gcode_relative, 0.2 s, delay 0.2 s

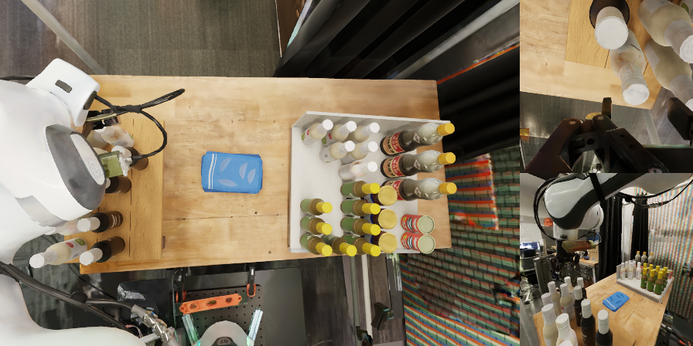R 610 260 292, 23 5 -97, -21 98 0, 53. Camera 452 7 912, 8 -14 -99, -2 -99 14

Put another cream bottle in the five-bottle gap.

G91 G1 X0.3 Y0.0 Z-11.7 A-0.2 B-0.4 C0.1 S52.5
